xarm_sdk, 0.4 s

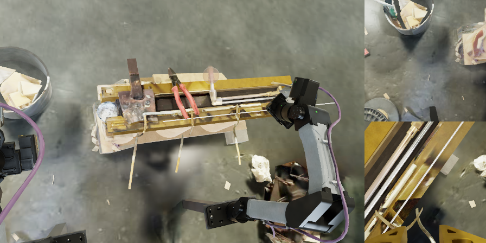R 327 -454 163, 27 -35 -90, -79 -62 0, 19. L 277 344 310, 46 -1 -89, -1 -100 0, 93. Camera 170 189 973, 17 -34 -93, -15 -94 32
right.set_servo_cartesian([326.7, -454.4, 162.5, 179.7, -26.4, -51.9])
right.set_gripper_position(174)
left.set_servo_cartesian([277.1, 343.7, 310.2, 179.9, -27.6, -0.5])
left.set_gripper_position(850)

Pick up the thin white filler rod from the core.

right.set_servo_cartesian([344.0, -504.3, 121.4, 180.1, -28.9, -73.2])
right.set_gripper_position(169)
